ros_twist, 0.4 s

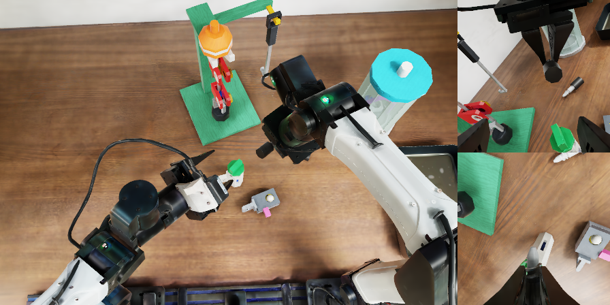R 296 -95 181, 21 21 -96, -77 -57 -29, 12. L 228 24 223, 62 -74 -25, -75 -48 -45, 65. Camera -1 5 890, 36 0 -93, -4 -100 -1

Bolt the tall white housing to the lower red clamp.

right_twist: {linear: {x: 0.000, y: -0.004, z: -0.003}, angular: {x: 0.00, y: 0.02, z: -0.01}}
right_gripper: {position: 0.000}
left_twist: {linear: {x: 0.010, y: -0.056, z: -0.025}, angular: {x: -0.08, y: 0.18, z: 0.02}}
left_gripper: {position: 0.066}
